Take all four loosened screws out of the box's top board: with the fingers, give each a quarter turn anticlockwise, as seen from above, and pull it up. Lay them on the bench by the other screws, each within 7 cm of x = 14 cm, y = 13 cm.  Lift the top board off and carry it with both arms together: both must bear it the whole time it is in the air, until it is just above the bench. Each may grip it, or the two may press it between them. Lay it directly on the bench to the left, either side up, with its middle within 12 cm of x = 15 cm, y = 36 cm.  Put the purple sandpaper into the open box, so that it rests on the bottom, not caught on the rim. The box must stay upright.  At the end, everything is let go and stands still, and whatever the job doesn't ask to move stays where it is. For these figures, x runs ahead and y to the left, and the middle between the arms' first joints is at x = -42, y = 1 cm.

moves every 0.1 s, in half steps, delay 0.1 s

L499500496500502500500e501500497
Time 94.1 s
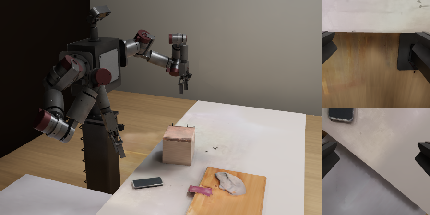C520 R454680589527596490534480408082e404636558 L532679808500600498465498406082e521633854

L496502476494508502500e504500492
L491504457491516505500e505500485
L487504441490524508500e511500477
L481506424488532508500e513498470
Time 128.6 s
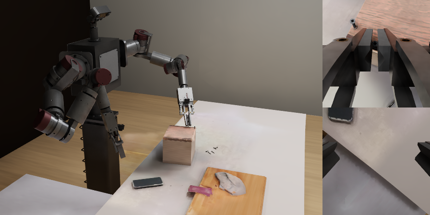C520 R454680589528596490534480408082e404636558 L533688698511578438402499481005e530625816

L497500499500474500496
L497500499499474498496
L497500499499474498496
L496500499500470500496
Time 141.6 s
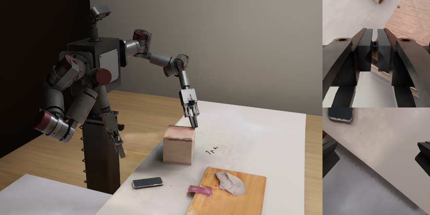C520 R454680589528596490534480408082e404636558 L541688692521579442406500465005e529623807

L497500497499470498496
L497500497499470498496
L497498497500468500496
L495498498498466501496
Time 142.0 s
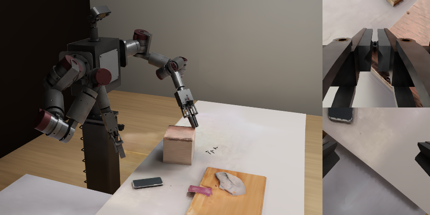C520 R454680589528596490534480408082e404636558 L542688692535578449417500444005e525625800

L494496496497464499496
L496496495499466498496
L494496494500466500496
L494496496500464500496
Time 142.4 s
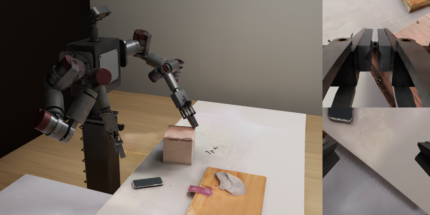C520 R454680589528596490534480408082e404636558 L542688693548578461436500423006e519626788

L492494494500466500496
L492494494498466501496
L494494496497464499496
L494494496499466498496
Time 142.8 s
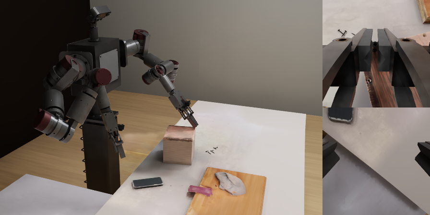C520 R454680589528596490534480408082e404636558 L543687693557578476460500408006e511624776

L491488493500482500496
L495482493e498472488
L498478494e512470498
L501474497
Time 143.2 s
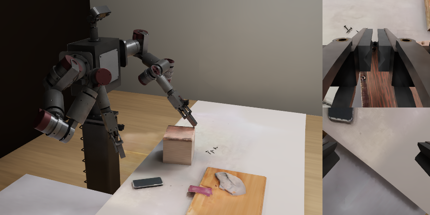C520 R454680589528596490534480408082e404636558 L542685693560578483471501404006e506621769

L506474500501516502496
L511476500504532505496
L521480505502534506496
L524484506502534506496
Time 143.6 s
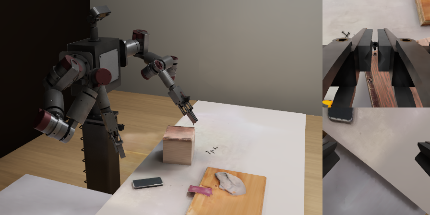C520 R454680589528596490534480408082e404636558 L542680692555580475455503411006e512617774

L525484510504534505496e550478556
L525482510504532505496e545476554
L524480508504532505496
L522482507503534508496
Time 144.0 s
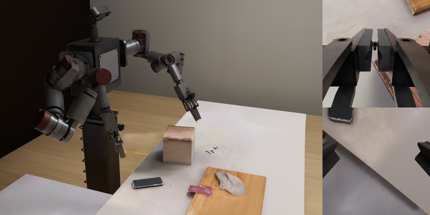C520 R454680589528596490534480408082e404636558 L546677694543583466432505427006e522614785

L512490504500518506496
L507496502
hold
hold
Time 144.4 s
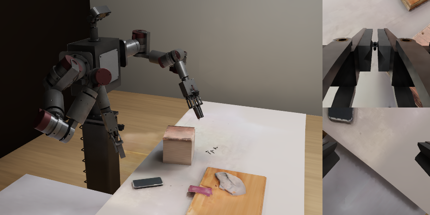C520 R454680589528596490534480408082e404636558 L549676695536585462424503435006e525612791

hold
L505504496497500499496e501504502
L521522493496504495496e501516510
L542546492496510489496e504532522
L557568492496516484496e503546533
L561586499498522482496e502556542
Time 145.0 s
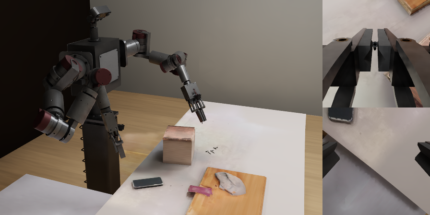C520 R454680589528596490534480408082e404636558 L554681692539581457420506440006e526617794

L557600510500526481496e501560551
L542612521501530480496e497562556
L526616531505534479496e495558557
L507614538508536480496e492552554
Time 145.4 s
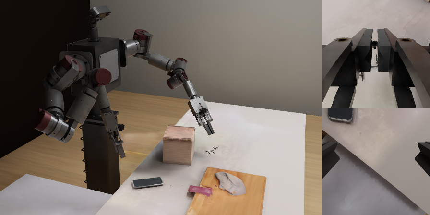C520 R454680589528596490534480408082e404636558 L565701693540575448411520460005e526628803

L491602539507532485496e490544548
L485580535505524490496e490532538
L487550524504514494496e494518524
L494522513504506499496e497508510
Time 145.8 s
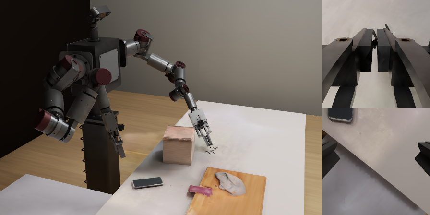C520 R454680589528596490534480408082e404636558 L563720700537573443407531480005e524636812

L497506503
hold
hold
hold
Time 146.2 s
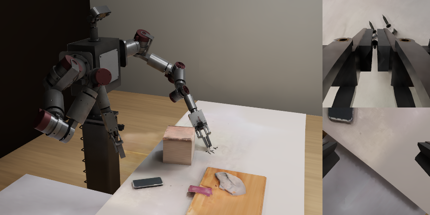C520 R454680589528596490534480408082e404636558 L563721701536574443407532483005e524637813

L500500500498500501521
L499500498498500501521
L500494500500500500516
L500486500
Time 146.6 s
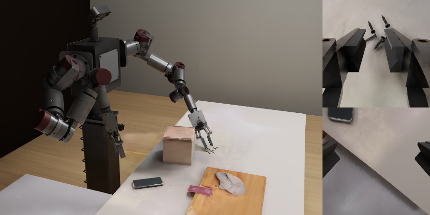C520 R454680589528596490534480408082e404636558 L563722701536574443407532483023e524636813

L500480500516506496500
L502476499530510496500
L504464492532512495500
L502462489532512495500
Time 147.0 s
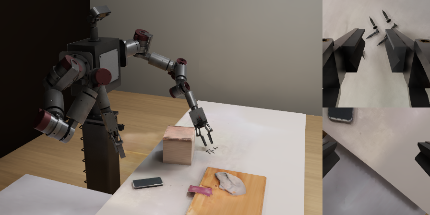C520 R454680589528596490534480408082e404636558 L563719702535581453407536493024e526628806

L502464489532512495500
L498466488532512495500
L497478491518506496500
L496488489
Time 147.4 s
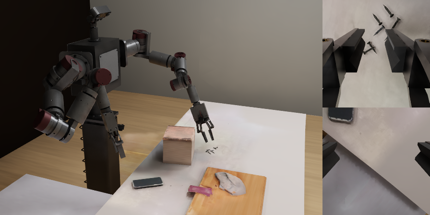C520 R454680589528596490534480408082e404636558 L563713702534589470408539510024e524616790

hold
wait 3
L494496500e501498502
L478486504501500504500e506490504
L458472508502500506500e510480509
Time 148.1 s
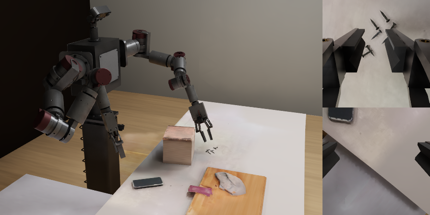C520 R454680589528596490534480408082e404636558 L561712701534590471408538511024e524615788

L445456513502498506500e514470514
L438444522504500505500e514464516
L434434530505502502500e516458520
L441428536504502499500e514456522
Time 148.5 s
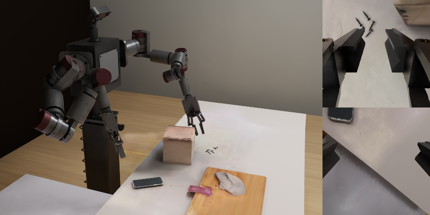C520 R454680589528596490534480408082e404636558 L548703705530592474407534512024e526609791

L448426540502504495500e513458523
L458430543504504492500e510462522
L469438539502502493500e508468516
L479452531500502494500e505474515
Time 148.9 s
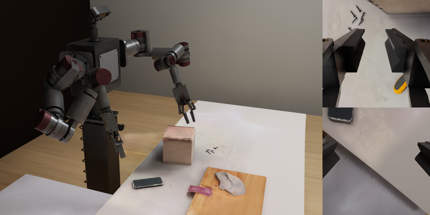C520 R454680589528596490534480408082e404636558 L537689714532592476408536514024e529601795

L492472518e503484509
L498488507e501494502
hold
hold
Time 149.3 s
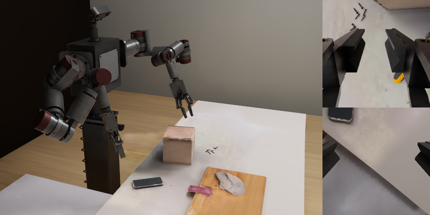C520 R454680589528596490534480408082e404636558 L535683717534591476409539515024e529598797

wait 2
L483506487502500499500e489500476
L443520461504500499500e470506434
L410530445504502499500e453510411
L418526455504504499500e457510426
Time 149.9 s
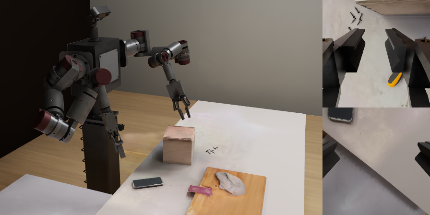C520 R454680589528596490534480408082e404636558 L529685713535591477409539514024e526598791

L459512481e479504465
L488504496
hold
hold
